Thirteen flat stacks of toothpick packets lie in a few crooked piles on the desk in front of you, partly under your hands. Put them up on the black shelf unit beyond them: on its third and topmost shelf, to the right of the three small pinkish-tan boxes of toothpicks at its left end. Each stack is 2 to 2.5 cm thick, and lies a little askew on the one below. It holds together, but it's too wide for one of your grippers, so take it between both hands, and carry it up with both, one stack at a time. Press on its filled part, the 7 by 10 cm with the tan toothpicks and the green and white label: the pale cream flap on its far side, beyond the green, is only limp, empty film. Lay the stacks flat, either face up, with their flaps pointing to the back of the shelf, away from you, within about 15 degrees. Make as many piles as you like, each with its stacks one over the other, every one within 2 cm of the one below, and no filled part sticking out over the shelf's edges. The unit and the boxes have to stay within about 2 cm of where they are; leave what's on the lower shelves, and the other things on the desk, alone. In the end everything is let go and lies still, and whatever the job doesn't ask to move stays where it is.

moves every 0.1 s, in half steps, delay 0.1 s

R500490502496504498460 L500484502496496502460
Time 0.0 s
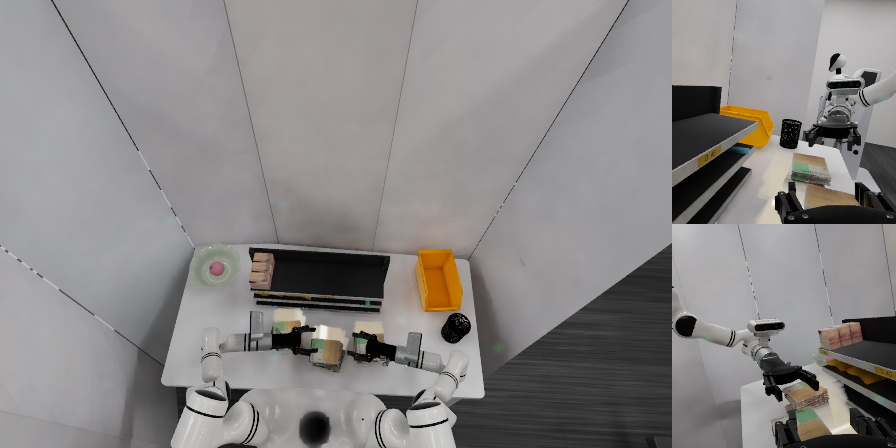C555 R517812347404513525528519594062e567775293 L490817351598518510512486402063e424775300

R502478506492508495460 L498470504492492505460
R501476508483514491460 L498468502485484511460
R501480510475520488469 L498472506477476516470
R501484512471526482481e486514415 L497478510471470518483e515512427
R507486518466532478500 L495482512468464522500e503506436
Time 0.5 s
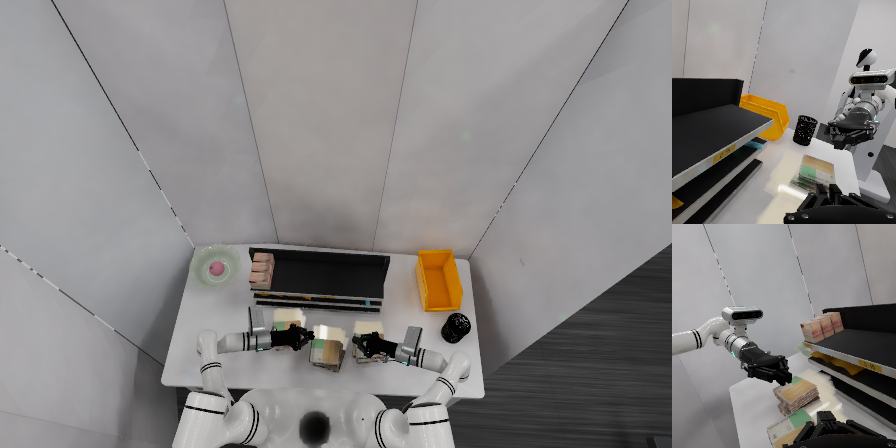C555 R518808349410527533541532585002e559777285 L489809353593530520529472408002e429778289

R515490519462536477500 L489484517466460527500
R514494523460536475500 L489486519462458529500
R514494523460536473500 L489488519462460529500
R514494523460536473500e522498526 L487490519464460529500
R512494523464532473500 L491492517466464529500e489494569
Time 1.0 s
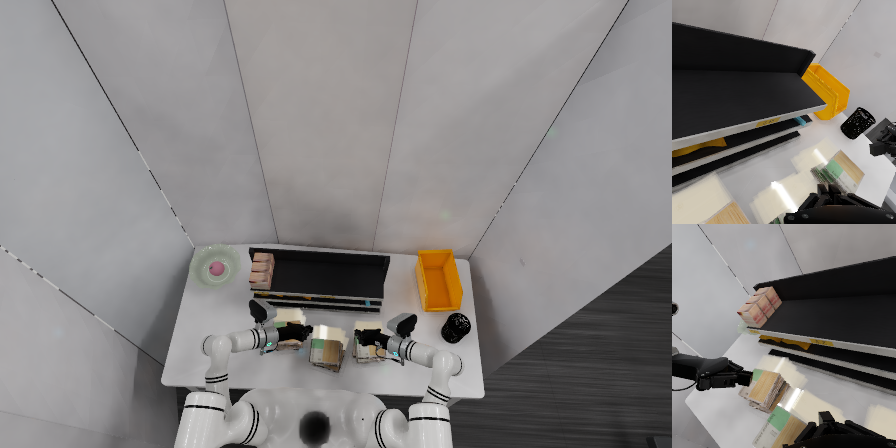C555 R521805355432560543573548549000e559778276 L486806358571561535568454442000e430779283

R514496521466528472500 L493492517468468526500e489484595
R509494519470522478500 L489494517472472524500
R505494518475518482500e534474584 L493494515478478522500
R503496512483514487500e539474559 L497496510485486515500
R509498509491506489500 L498496506491492509500e481478548
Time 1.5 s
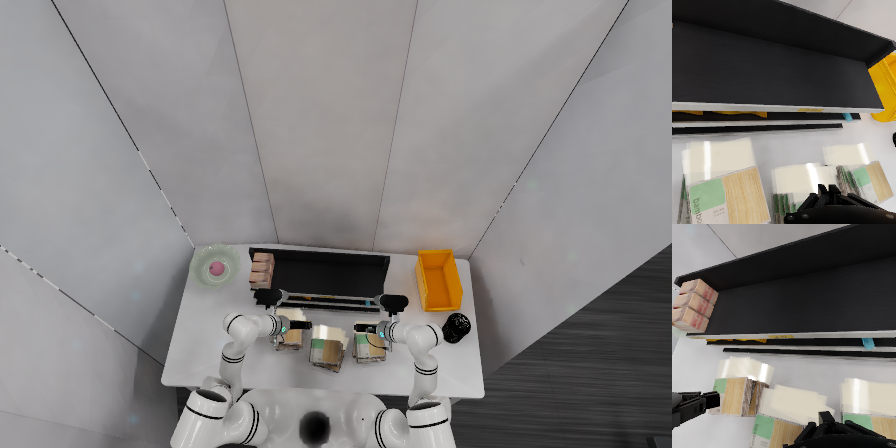C555 R523805359455582535589543514000e565775294 L484805361547583531588458478000e431775302

R506500506494504494500 L498498502494494504500e474484528
L494500504
hold
hold
hold
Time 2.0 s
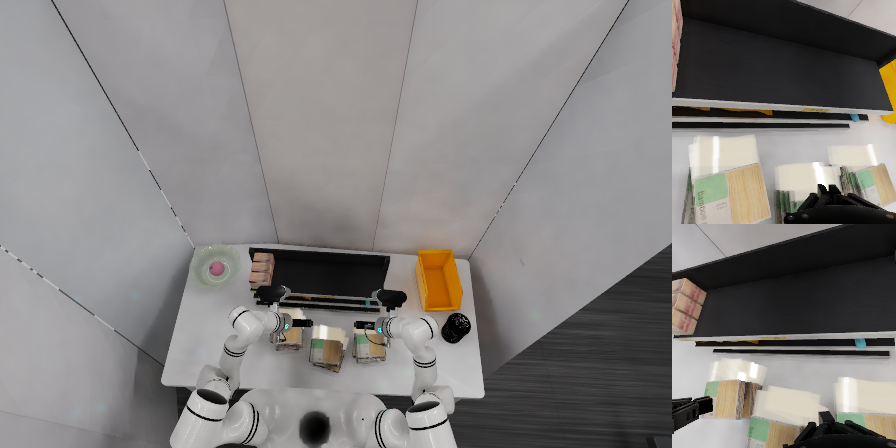C555 R524804360459585533591540510000e566773297 L484805361544585529590460482000e428773306

R489522481 L497520486500502500500
R473544464500502500500 L492540471500504500500
R456566443496506500500 L486564449498504500500e460520421
R449578434496508502500e482522391 L483580439500504500500e448516400
R458564445498504504500e505510409 L476568450
R481550461 L477550466
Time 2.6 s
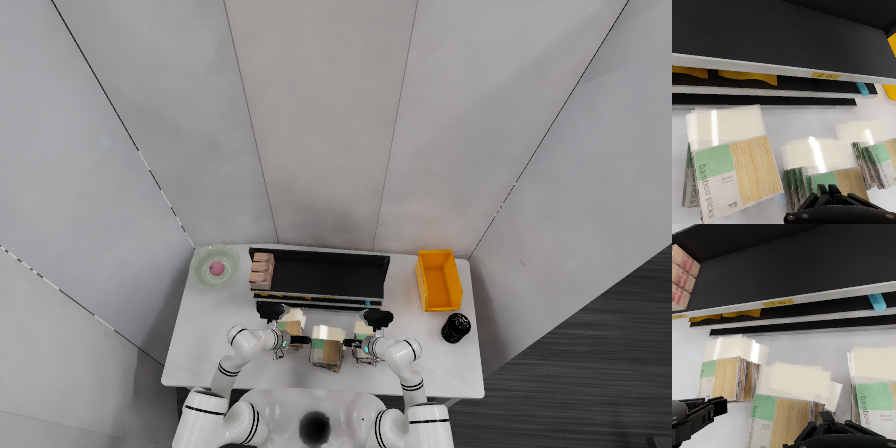C555 R514818348460586533591540508000e561778281 L482818351545585528589461477000e422777292

R495524482 L489524485e474496474
R498506494e506500496 L496508494e480494498
Re508498505 L496500500
hold
hold
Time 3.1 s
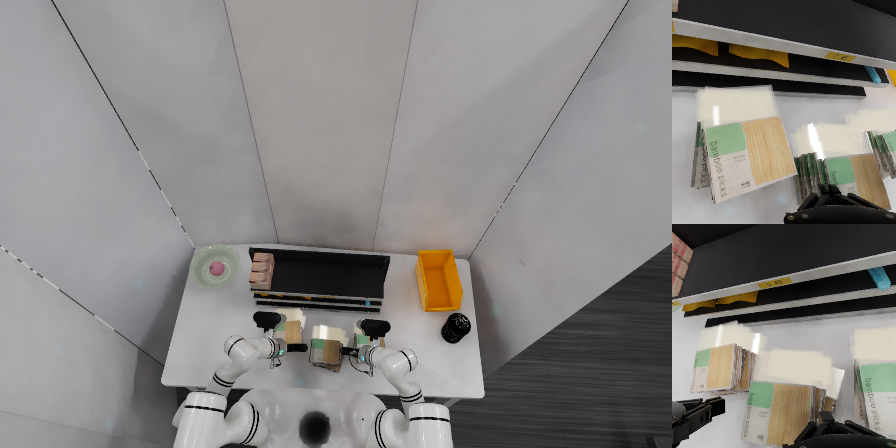C555 R513823345460586533591540507000e563778274 L480823348544585528589461478000e418776285

hold
R498514500 L500516500
R498530498 L500532500
R500538496 L498536498e475492494
R500534498e534494497 L504532498e472490502
R492522501e539492511 L506522500
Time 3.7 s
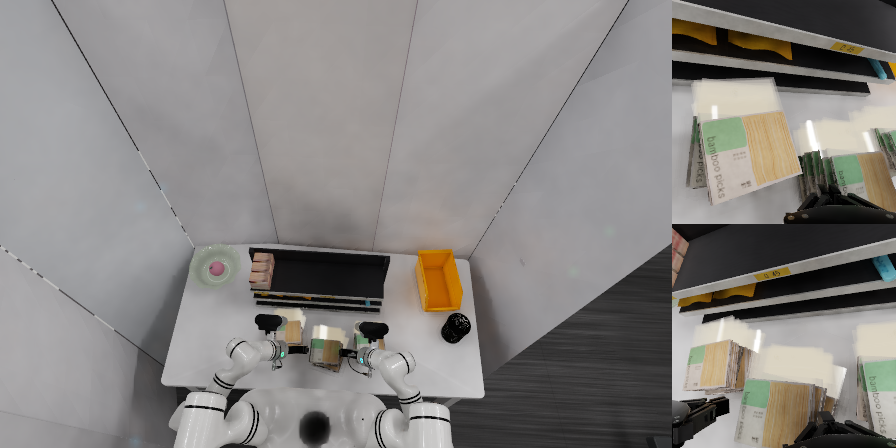C555 R512828345459585533591541507000e563778272 L481828347545585528589460478000e416776283

R490514503 L514512499
R480502503 L522502498
R476494500e512498525 L526496498e494496525
R480492499e524494530 L522492498e484492529
R482488501 L518488499
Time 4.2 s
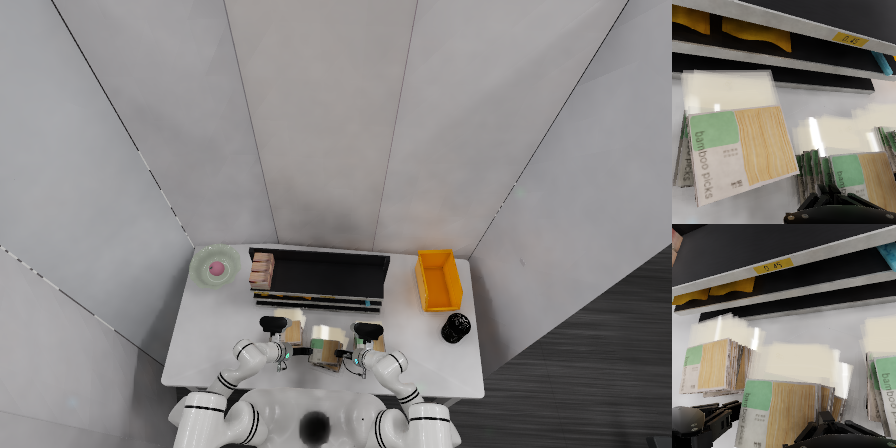C555 R509831345461586533592539505000e568777275 L483831347543586528590461480000e415775286

R482468503 L518468501
R480450503e518492547 L516450501
R477432520e518486577 L511432517500504494500e488484559
R476424532 L510424527500504494500e486476577
R473436538 L509436535
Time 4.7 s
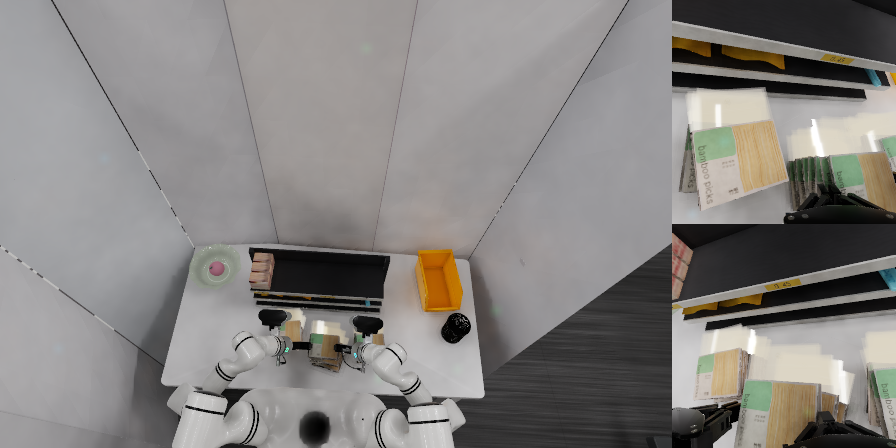C555 R508821348462587533592539504000e572775286 L483821350543586528590461481000e413773294

R472454534 L506456532
R475474516e510482547 L509476515
R478486502e514486525 L514490501
R484492497 L518494495
R484492499 L518494495
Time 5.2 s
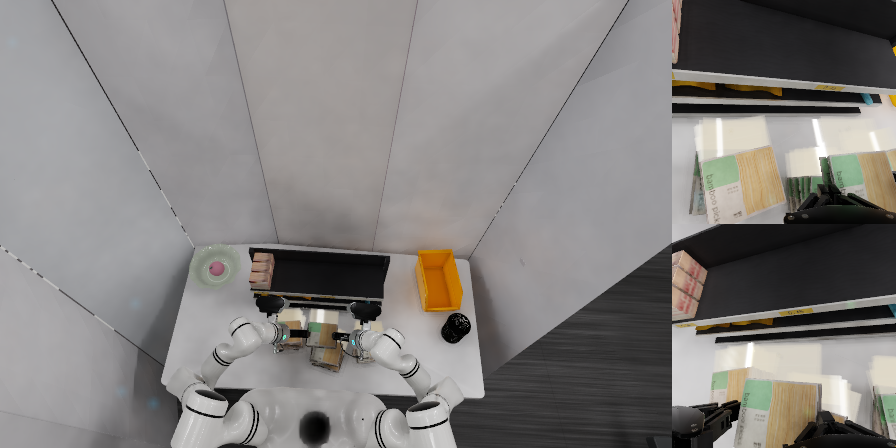C555 R507814354462587533592538505000e572771298 L482814356543586528590462480000e412769304

R482492497 L518494495
R482492497 L516494495
R482492497 L516494495
R482492497 L518494495
R482492497 L518494495
R482492497 L516494495
R482492497 L516494495
R482492497 L518494495
R482492497 L518494495
R477482520 L511482517
R473470542 L507472540
R466464577 L500466574
R459466599500494504500e481450592 L495468597
R457472620502496504500e477440592 L495474617502500496500
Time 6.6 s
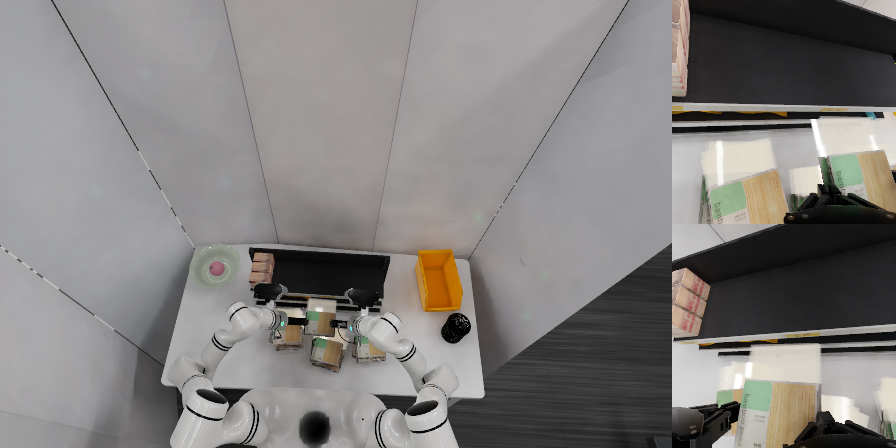C555 R504811365462587532592538505000e569767308 L479810367543586527590462480000e412765312

R459478625504496504500 L495482623
R461488623502496504500 L497492621
R461496619502496504500 L499498618e543456561
R469500595 L505504594e544462549
R477500572 L515506569
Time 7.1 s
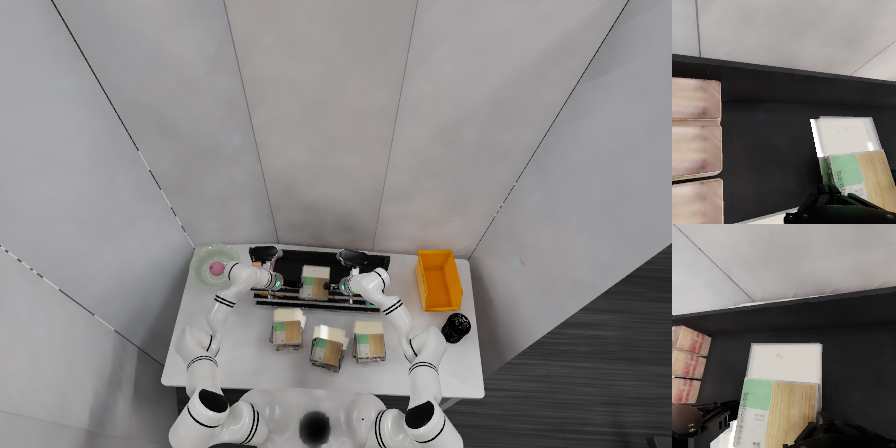C555 R499811396462587532592538507000e560752326 L474810398543586528590462480000e417754328

R481506538 L516510533
R481506513 L517510511
R486510499 L514512497
R490508497 L510512497
R502506498 L498508498
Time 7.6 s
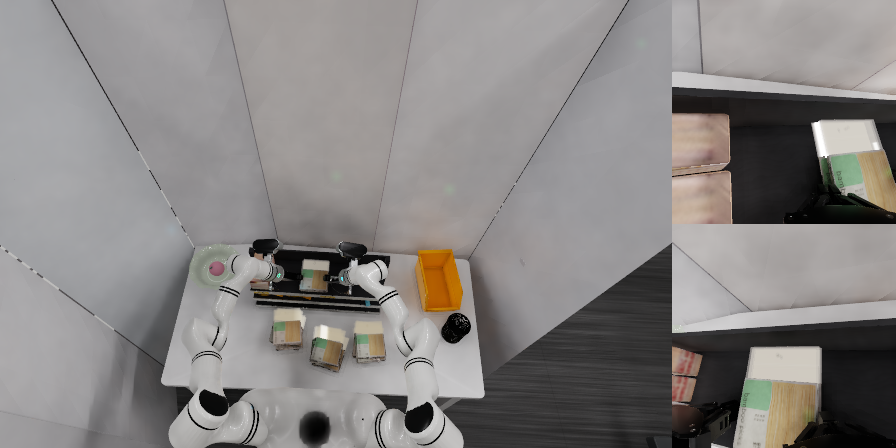C555 R499814404462587532592538508000e556748330 L473814405543586529590462480000e421750332

R514506497 L486506499
R522496498 L480496499
R526484500 L474488502
R516488501 L484490501
R508498501 L494498500
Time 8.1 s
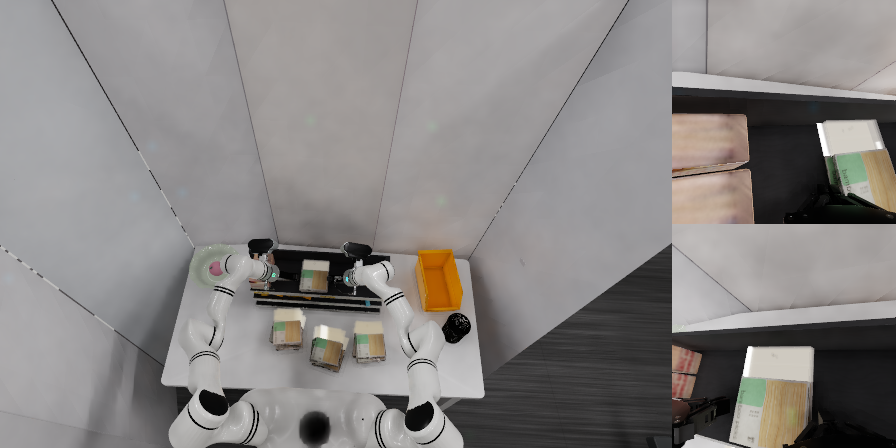C555 R502813403460586532591540509000e559749329 L470813406545585528589460479000e419750331

hold
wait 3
R499482486 L497482484500498500500
R496464474 L494464470
R482470449500494500500 L476472444500496502500
R473484428502492500500 L460484421500492502500
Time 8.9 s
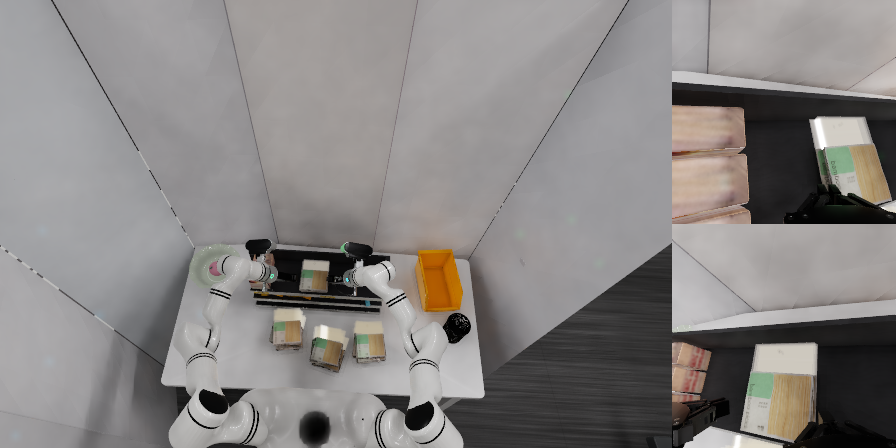C555 R501808399459585532591540509000e561751327 L469808401545585529589459480000e415752328

R456516415500490500500 L445518404498490502500
R447542412500488500500 L438542400498488502500
R443556412500488500500 L438560398498488500500
R442560416500490500500 L441564404498488500500
R444558424500492500500 L443562414498490500500
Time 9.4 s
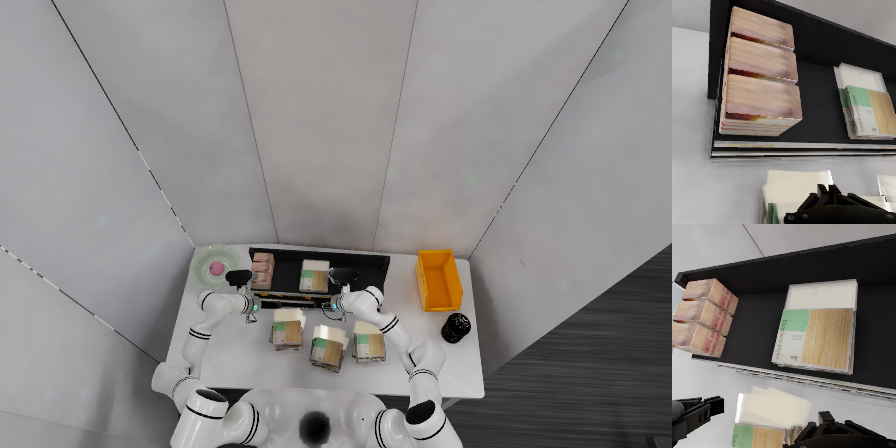C555 R489815378457585529590539518000e561761319 L456815377541585533591460488000e404764305

R447552432500494502500e496522474 L450556424500492500500e502530394
R460536449e507506491 L464538445500494498500e508520421
R476520468 L477524462
R489508489 L491508485
R494502494 L498502494
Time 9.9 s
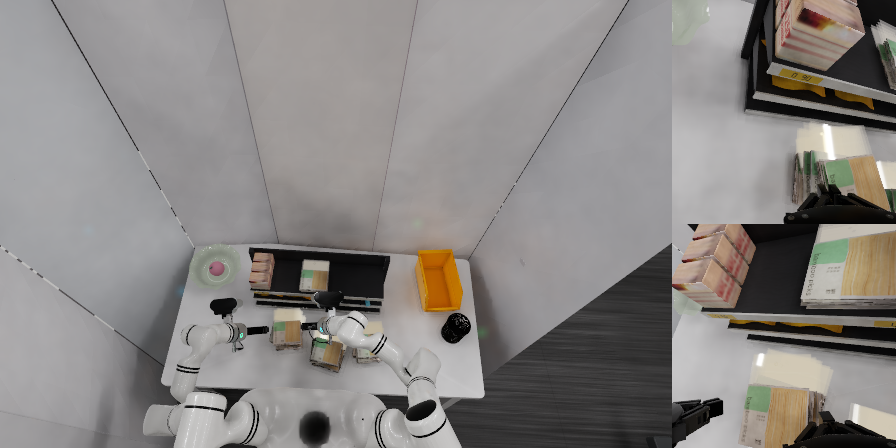C555 R479825365456585528589539521000e560766313 L446825362540585534591460492000e403769284

hold
hold
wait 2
R498514496500498500500 L502516500
R500530496 L502532498500498500500
R500538496 L502538496
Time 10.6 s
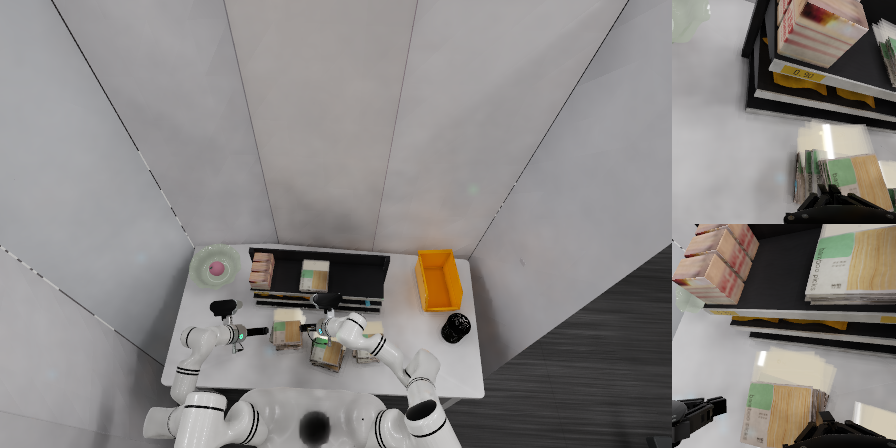C555 R479827364455585528589540522000e560766313 L446827362540585535591460492000e404770283

R496534498500498500500e513488513 L504532498
R488520497e510480523 L512522499
R488508505 L518512501
R478500502 L524502500
R474494496 L526494502
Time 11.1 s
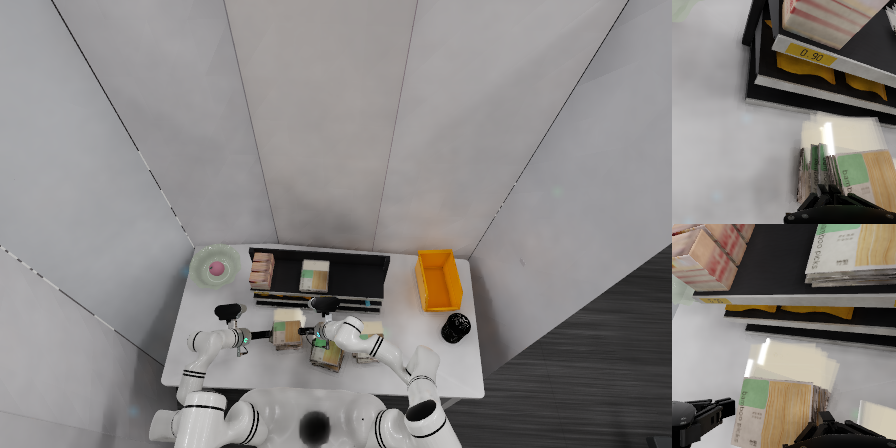C555 R476833364455585527589540523000e560765315 L448833362540585535591460494000e407772281

R480490496e494478527 L522492500
R480488496e502474530 L522490500
R484468497 L524472500
R486452497 L524454500
R496432496 L532436502
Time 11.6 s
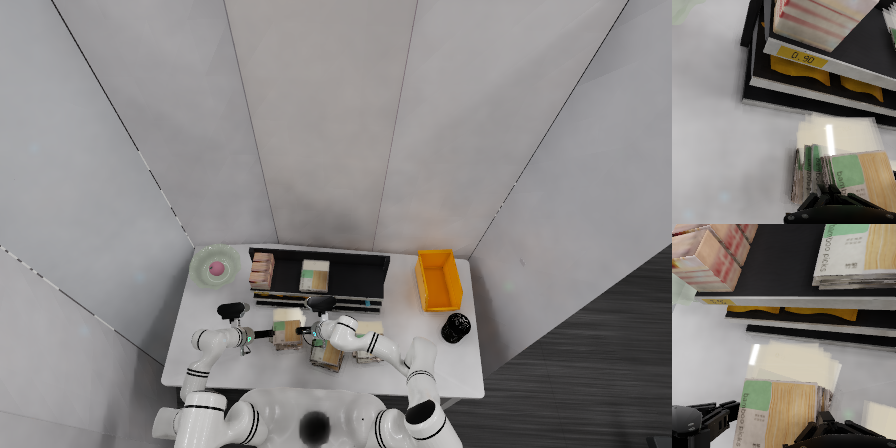C555 R475830364458586528590537522000e560761319 L450830362537586535592462495000e408772283

R506422494498500506500 L544426501
R510434495 L548436504502508496500
R510450495500500504500e525474518 L546452503502508496500
R498470494e515482513 L536470501502506496500
R486484495502496504500 L524486500502506496500
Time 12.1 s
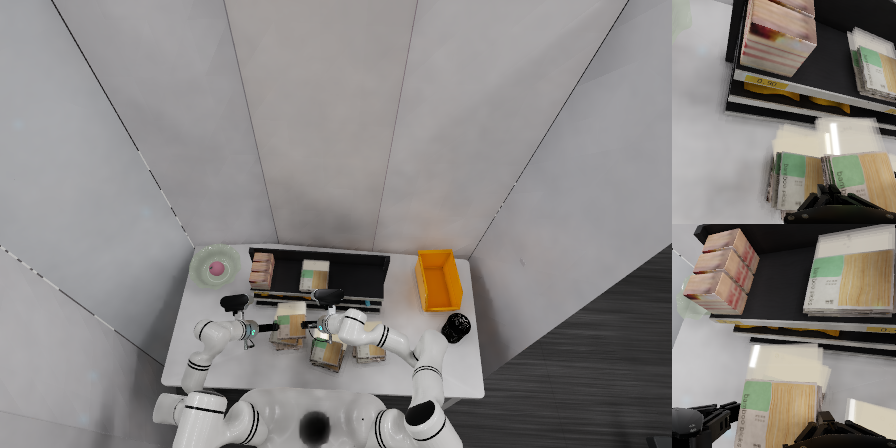C555 R481817364458586528591538519000e565756323 L456817362538586534592462494000e407771291

R481490491500496506500 L518492499
R479488492500496506500 L518492499
R479488494500496506500 L518492499
R479490494500496506500 L518494499
R479490494500496506500 L518494499
R479490494500496506500 L518494499
R479490494498496506500 L518494499
R479490494498498506500 L518494499
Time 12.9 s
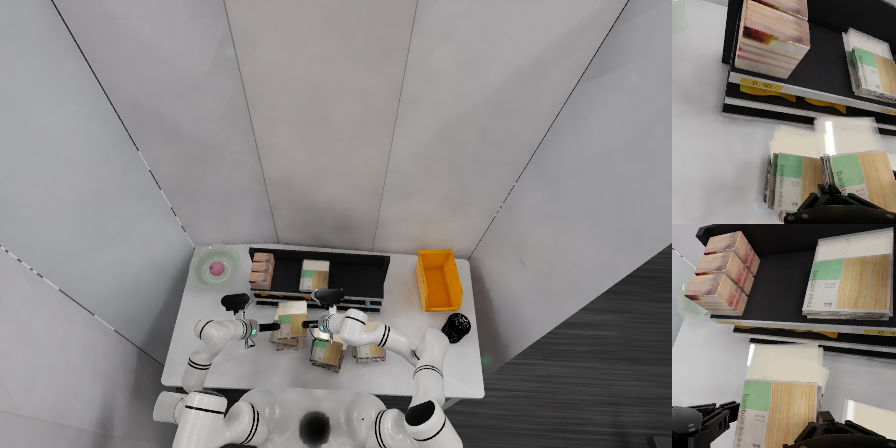C555 R482817364458586529591537520000e566755323 L456816362538586534592462494000e407771292

R479488494500498506500 L518494499
R479488494500496506500 L518494499
R479490492500496506500 L518494499
R479490492500498506500 L518494499
R498472494 L536476503
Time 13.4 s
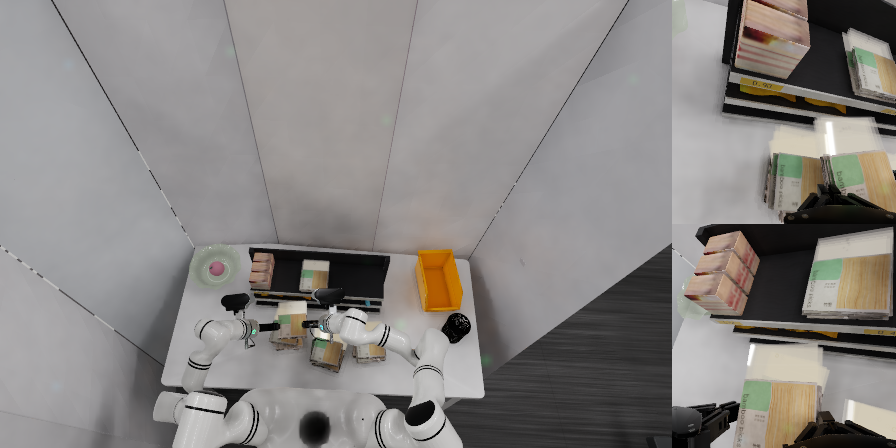C555 R482817364458586529591537520000e567755323 L456816362538586534592462494000e407771293

R518456497500500506500 L555460506502506496500
R555446506500504504500 L591446515504512496500
R579442510498506504500 L618442519502514496500
R598452525500506504500 L635446532504516496500
R603462532500506504500e574488464 L641458542502516496500
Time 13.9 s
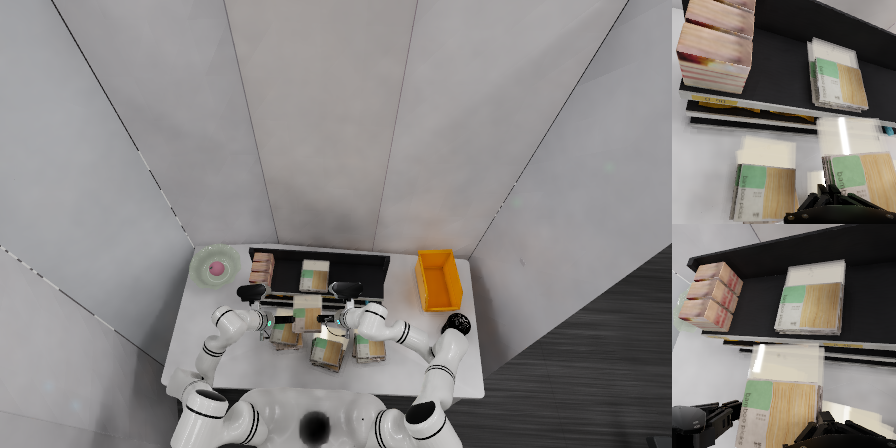C555 R497807367459586530591537516000e577751322 L472807366539586532592462491000e414768307

R602476545500506504500e561494461 L640472552502514496500
R600490551498506506500 L639482560504512496500
R593502565498506506500 L632494572504510494500
R586508576498506504500 L624500581504510494500e571444561
R572514583500504504500 L611506588504508496500e566434557
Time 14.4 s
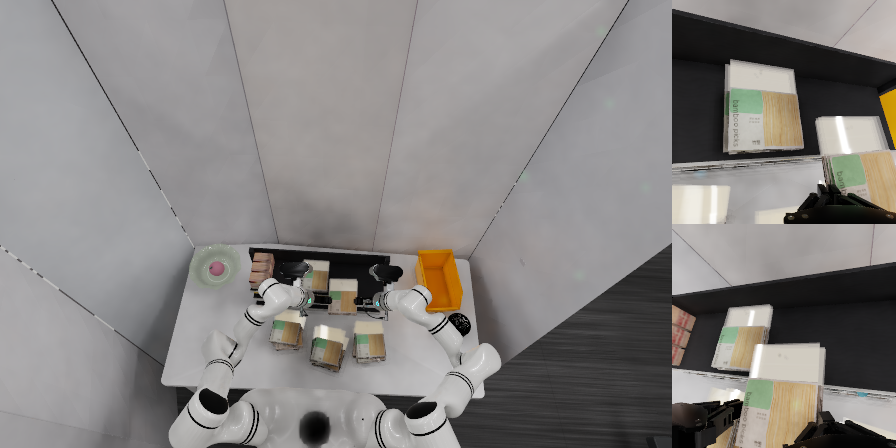C555 R527805381461586532592537511000e591747315 L501806382541586529591462484000e434759326

R561516590500504506500e480492526 L599510593504506496500
R536514576500502506500e468494532 L576508579502502496500
R516514559 L557508560
R496512530 L536508529
R485510509 L525508506
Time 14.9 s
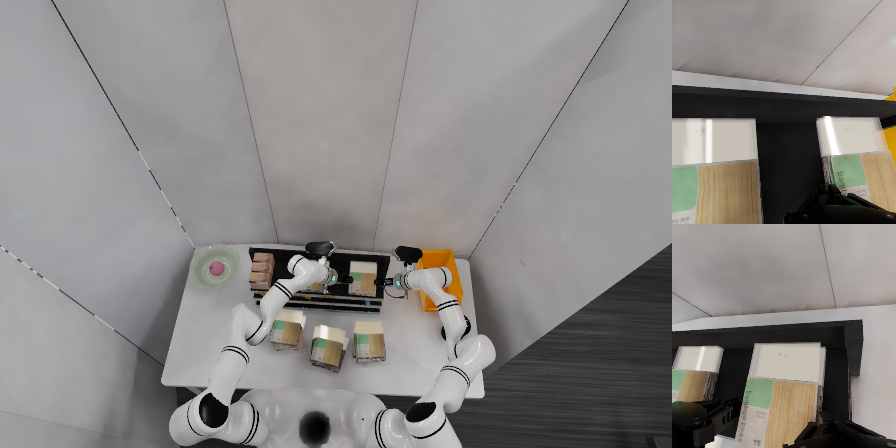C555 R542811400462586534592538508000e588744320 L517811402542586528591462482000e449744336

R484512499 L514510499
R488510499 L510506499
R500506498 L498504500
R510504497 L486506499
R518494499 L478496500e466502505
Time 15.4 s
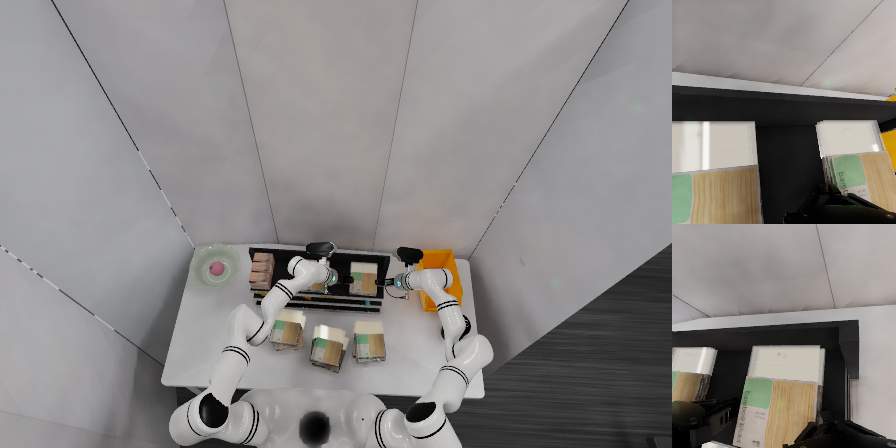C555 R543814401460585534592539510000e587745320 L517814403544585529590461481000e450745336

R524484500 L472486502e465496509
R516486501 L481486507
R506496500 L490498505
hold
hold
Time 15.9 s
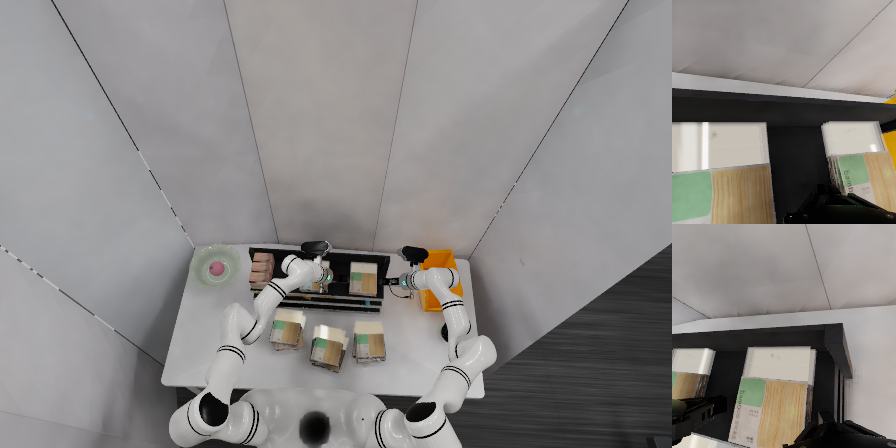C555 R546812400460585533591540509000e589744319 L514812403544585529590460481000e445745336

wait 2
R501480486 L497482486
R500462472 L498462470
R504474444500496500500 L496474440502498500500
R506492419500494500500 L492494414500494500500
R511530403498492498500 L494534392498492502500
R513554401498492498500 L502556390500492502500
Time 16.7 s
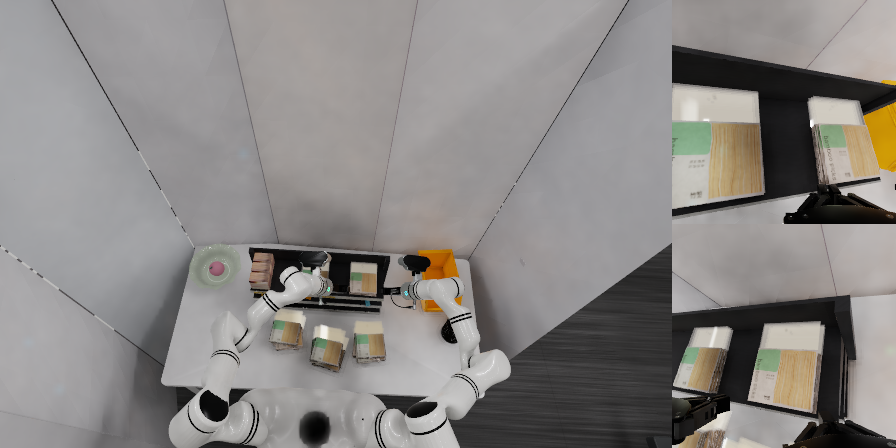C555 R545808387458585532591540513000e596746309 L514807389543585531590460484000e438753332

R516570396498494500500 L509570383498492500500e478562442
R516572398500494500500e506552399 L514570389498492498500e482552443
R521564402498496500500e499544402 L517558400
R521552406 L523548406500496498500
R521534432 L523530428
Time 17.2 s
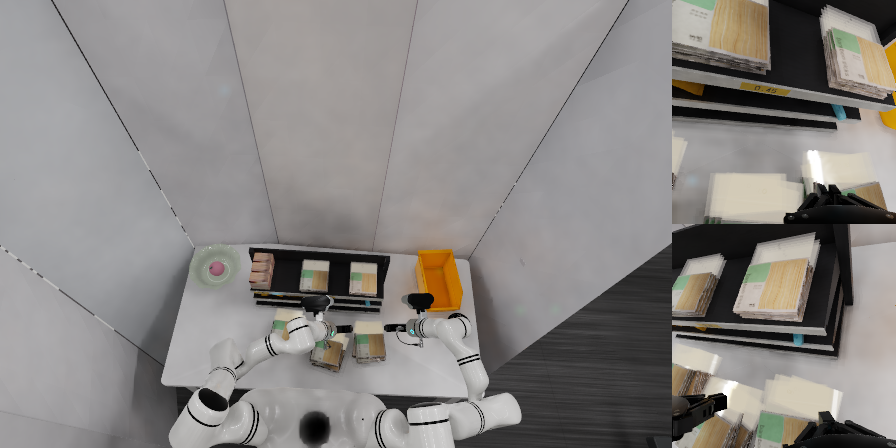C555 R549823361457585529590539520000e600756287 L516824361540585533591461490000e434767318

R516522451 L518516448e500500498
R506508477 L508506479e495490514
R502504494
L498496504
hold
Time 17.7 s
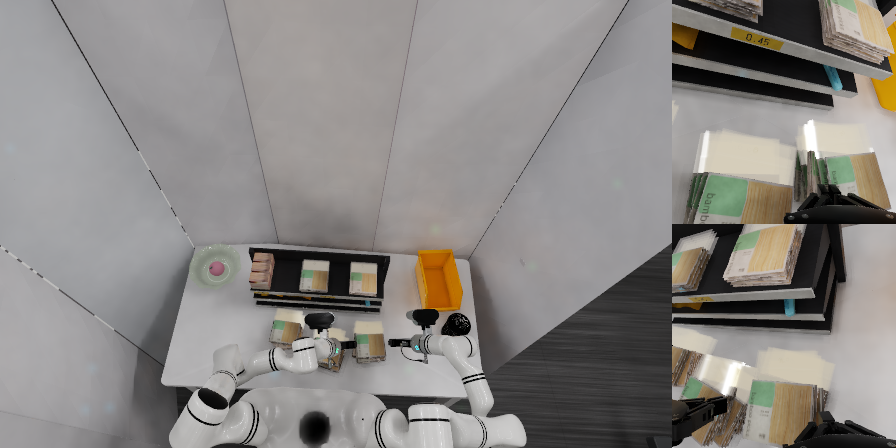C555 R552827353457585529590540519000e600757277 L519827352541585533591460490000e435769315

hold
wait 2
R502516500 L500516500
R502534500 L502532500
R500538498 L502538498e493492513
R496532498 L506532498e496486520
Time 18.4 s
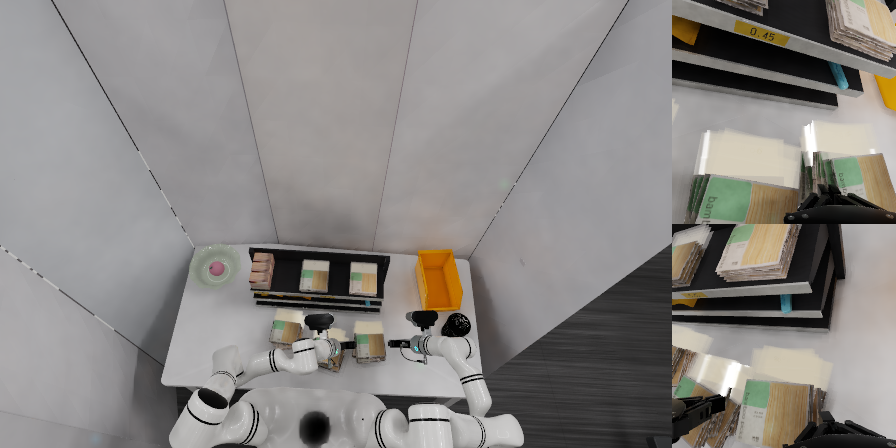C555 R552831353457585529590539519000e599759277 L519831352541585533591460491000e434769315

R488520499 L510520505
R482512497 L518512503
R476500498 L528500498
R472494496 L530492498e524476532
R480492496 L524490498e517468541
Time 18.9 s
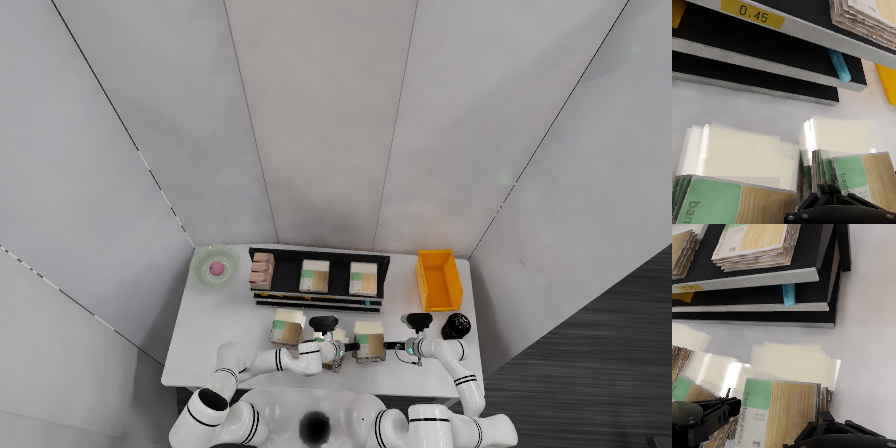C555 R549835353457585529590539518000e597761276 L523835352540585533591460492000e436767318

R480490496 L520488499
R482474495 L520470499
R482458495 L518456497e504470532
R482438501 L518434501502504494500e503460542
R480426503e509490517 L514422505502508496500
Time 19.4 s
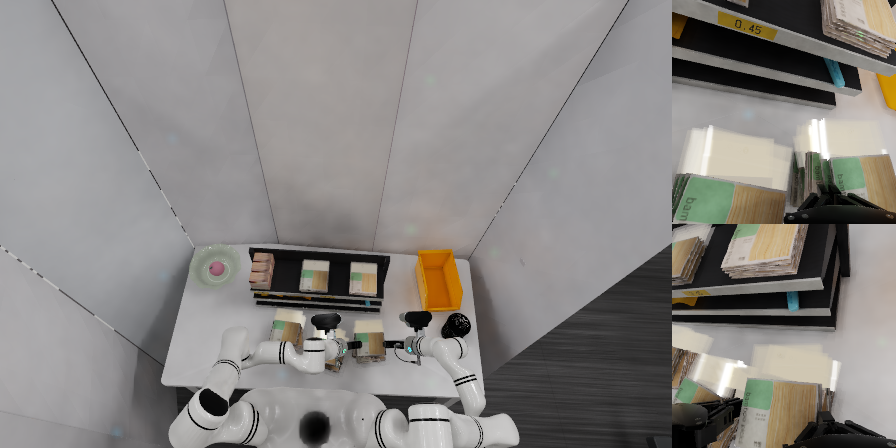C555 R548829353459586529591538517000e598760277 L523830353538586533592462492000e438761326

R479434508500498504500e505492520 L515432507502506496500
R476450506 L515446507502504496500
R480470501 L516468501500504496500
R482484497 L518482497500504494500e499488510
R481492493 L518490495500504494500
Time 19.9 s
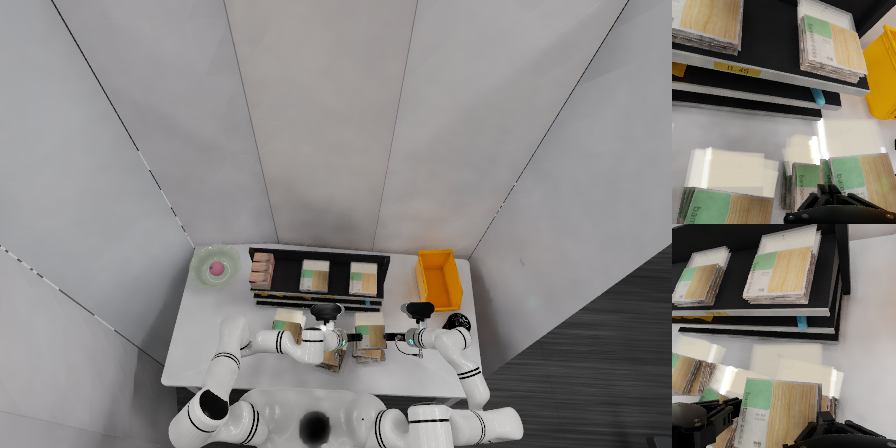C555 R548818355459586530591537517000e600757281 L522818355538586533592463490000e439754331

R482492495 L518490497502504494500
R482494495 L518490497502502494500
R482494495 L520490495500502494500
R484494495 L520492495500504494500
R484494495 L518492495500504494500
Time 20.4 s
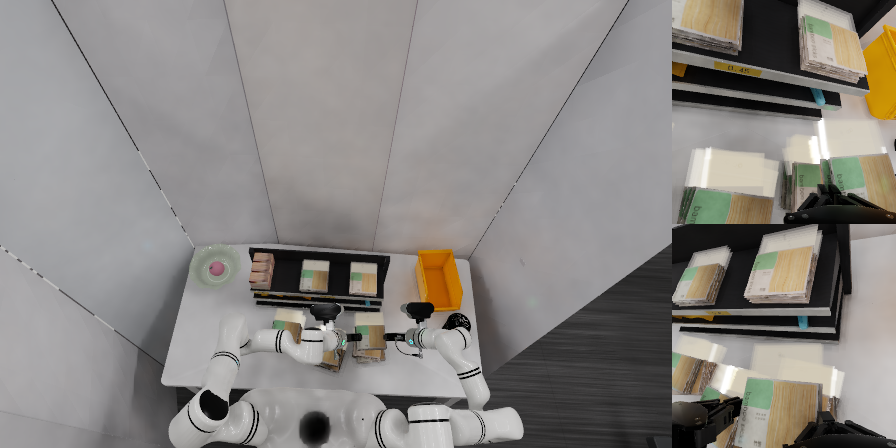C555 R548818355459586530591537517000e600757281 L522818355538586533592463490000e438753332

R482494495 L518492495500502494500
R482494495 L518492495
R484494495 L520490495
R484494495 L520490495502502494500
R482494495 L518492495502502494500
R482494495 L518492495500504494500
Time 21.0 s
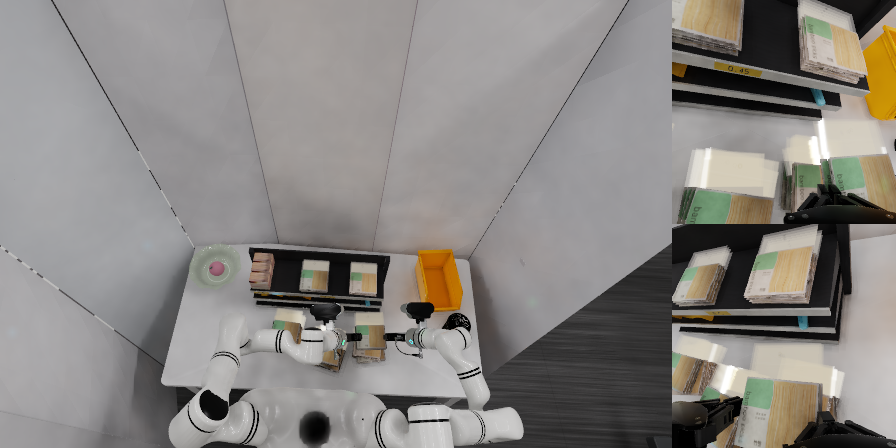C555 R548818355459586530591537517000e600757281 L522818355538586533592463490000e438753332

R484494495 L519492493500504496500
R484494495 L520490495
R482494495 L520490495500502494500
R484494495 L518492495500502494500
R484494495 L518492495500502494500
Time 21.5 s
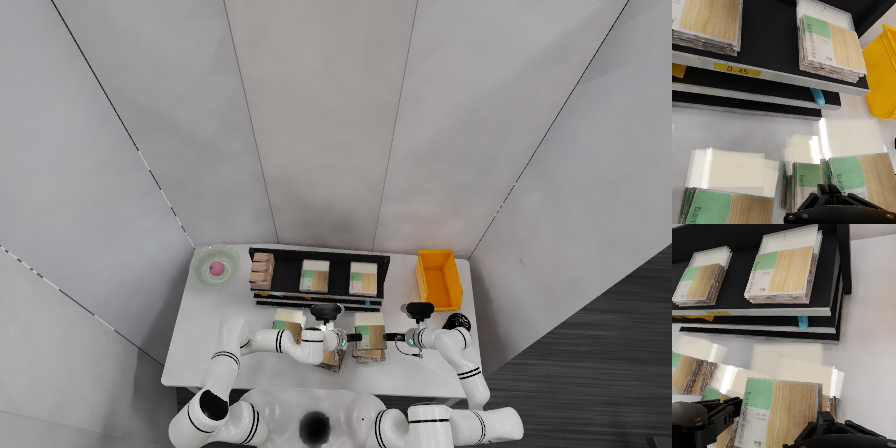C555 R548818355459586530591537517000e600757282 L522818355538586533592463490000e438752333

R480470505500500506500 L517468507500504494500
R477446516500502506500 L513442519500506494500
R470424552502504504500 L506422556502508494500
R466416577500504504500 L502416582502512494500
R464434607502502504500 L500434612502510494500
R465458623502502504500 L501458624500508494500
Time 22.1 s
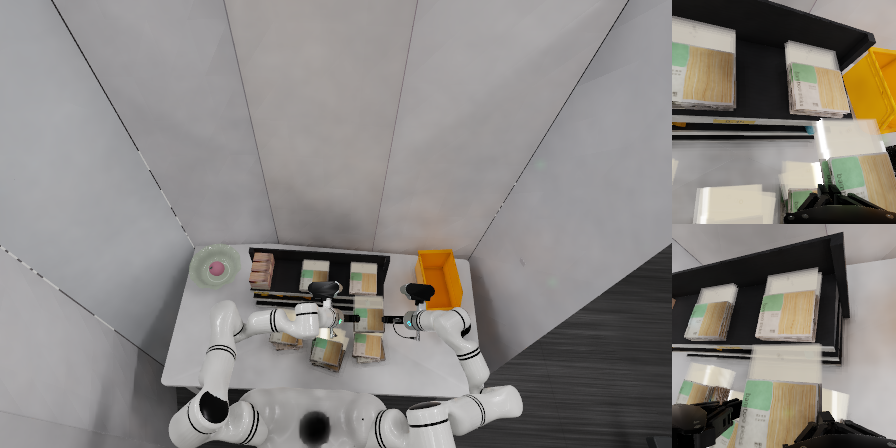C555 R545805368460586531592538510000e599752296 L520805369540586530592463484000e436744338

R466482629502502504500e443482603 L506482628500504494500
R470496629e433482595 L507498626500502494500e545482507
R471506600 L511506597498502494500e554488502
R478504580502500504500 L517510567498500494500
R481510542 L520512529
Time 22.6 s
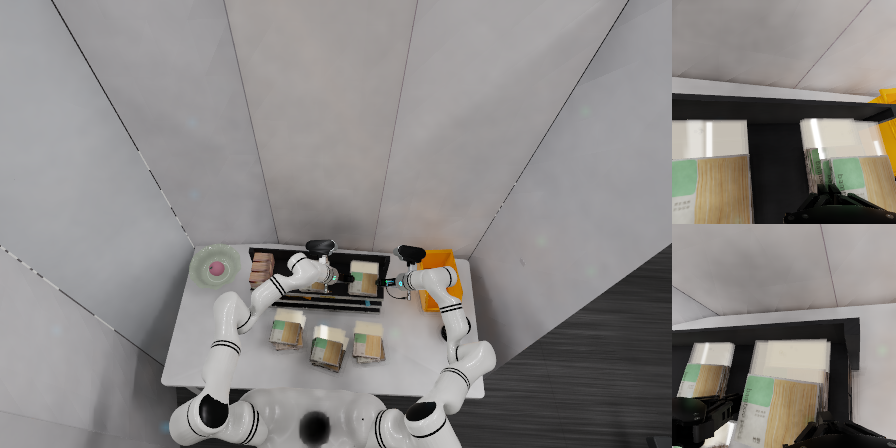C555 R542804397461586533592539509000e588746319 L517804400542586529591463481000e442736341

R483512511 L522514502
R488514499 L518514493
R490510499 L512510495
R502506500 L498506498
R514504499 L488506499
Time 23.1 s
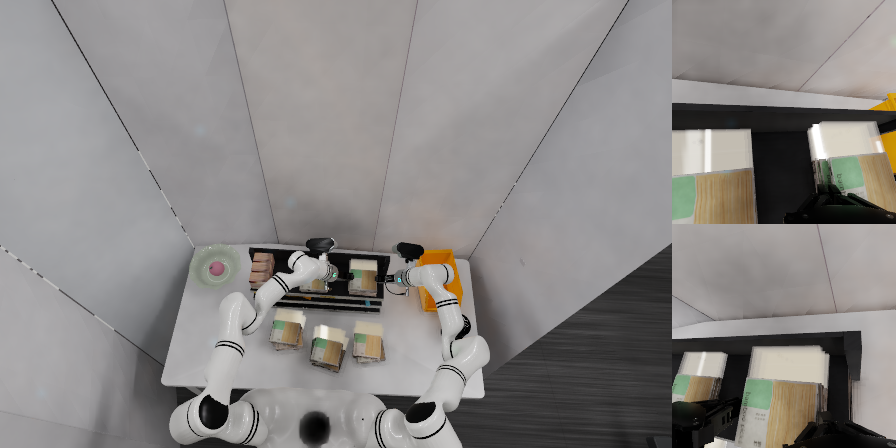C555 R542808401461586533592539509000e585746321 L517808403543586529590462481000e445736340

R522494498 L480496501
R528484500 L474488502
R518488501 L482490501
R508496499 L492498501
hold
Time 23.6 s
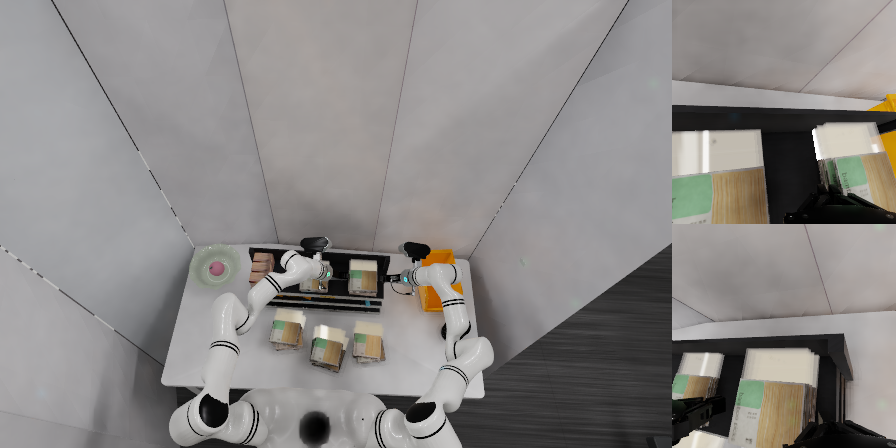C555 R546807401459585533591540509000e587745320 L514806403544585529590460480000e440737341

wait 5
R497482484 L497484484
R492466469 L492466469
R477480436498506498500 L470478446502506500500
R465500408494510498500 L452500425500510502500
R454534393492508499500 L437532414498510504500
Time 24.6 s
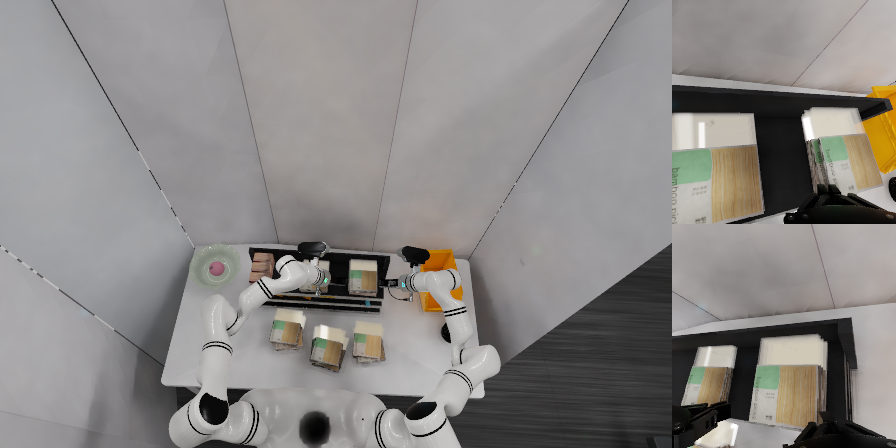C555 R542801391460585534591540505000e590748315 L511801393546585527589459478000e431740339

R448552396494508500500 L438546416500510502500
R440562394492508501500 L434562417500508500500
R440564400492510501500e461574433 L436566421500508500500e429562429
R439566404494508502500e450574426 L436568421500508500500e436558421
R435568405494508504500 L440568416498506500500
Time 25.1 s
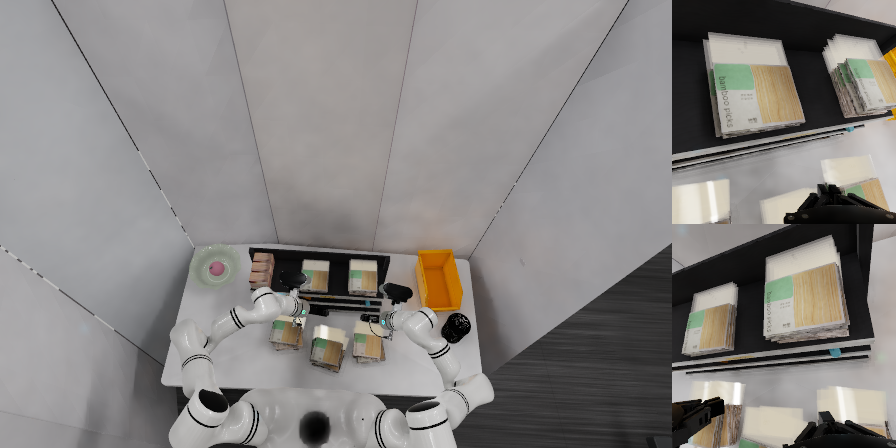C555 R528815365464588532592540495000e587763298 L496814371547585523586460469000e411752326

R439560412496508502500 L440562422498506500500
R442552420496506502500 L443554430
R455534441 L456538447
R469520460 L469524462500500500500
R485508483 L485508485
